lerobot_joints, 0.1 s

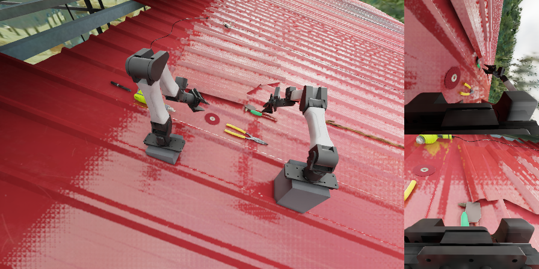R joints 3 171 133 -24 -60 -69, 575 -168 -43, 17 88 -44, 98 -12 15, 46. L joints -2 86 20 26 31 -56, 288 199 120, 63 -54 -55, 29 -50 82, 46. Camera -421 19 717, 63 18 -75, 27 -96 0
{"right_j1.pos": 3.3, "right_j2.pos": 171.5, "right_j3.pos": 132.8, "right_j4.pos": -24.4, "right_j5.pos": -60.3, "right_j6.pos": -69.2, "right_grip.pos": 62, "left_j1.pos": -2.5, "left_j2.pos": 86.1, "left_j3.pos": 19.8, "left_j4.pos": 26.4, "left_j5.pos": 30.8, "left_j6.pos": -55.8, "left_grip.pos": 62}

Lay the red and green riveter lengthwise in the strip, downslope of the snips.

{"right_j1.pos": 5.8, "right_j2.pos": 172.6, "right_j3.pos": 132.5, "right_j4.pos": -19.6, "right_j5.pos": -58.9, "right_j6.pos": -62.8, "right_grip.pos": 62, "left_j1.pos": -2.5, "left_j2.pos": 86.1, "left_j3.pos": 19.8, "left_j4.pos": 26.4, "left_j5.pos": 30.8, "left_j6.pos": -55.8, "left_grip.pos": 61}
